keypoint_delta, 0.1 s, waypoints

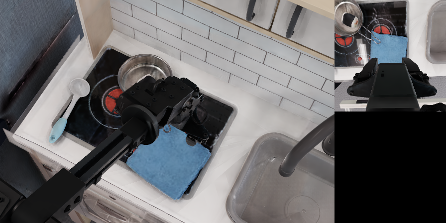R 14 746 319, 4 99 11, 85 2 -53, 44. Camera 879, 0 91 42, 100 0 0

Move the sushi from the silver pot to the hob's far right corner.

R480515567487502465496499516
